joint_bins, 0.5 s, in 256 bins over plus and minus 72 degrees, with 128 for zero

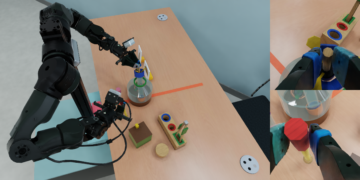R joints -63 50 24 125 32 29 2, 178 -150 238, 61 65 -46, 73 -68 0, 16. L joints -21 -54 59 97 -59 -11 -7, 309 49 216, 60 -76 -23, -72 -65 26, 8. Camera 122 -561 922, 15 55 -82, 96 -27 0

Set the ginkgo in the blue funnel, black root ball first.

128 128 128 128 128 128 128 0 128 129 129 126 129 128 127 66
